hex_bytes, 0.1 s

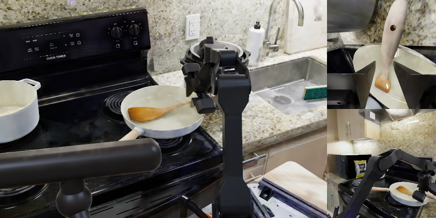R 94 620 1061, -30 87 39, 27 47 -84, 40. Camera 741, 0 53 85, 100 0 0

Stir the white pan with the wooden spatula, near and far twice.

80180580F800800800FFF
